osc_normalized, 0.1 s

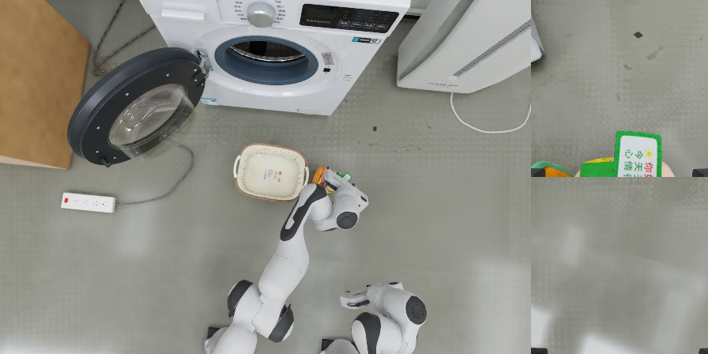R 342 -222 294, -8 26 -96, 27 -92 -27, 78. L 746 -174 162, 57 -14 -81, -46 -87 -18, 77. Camera 595 139 1452, 10 1 -99, 10 -100 0

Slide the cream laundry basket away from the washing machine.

[0.024, 0.040, -0.032, 0.087, 0.019, 0.078, -1.00, -0.032, 0.045, 0.070, -0.034, 0.020, 0.105, -1.00]
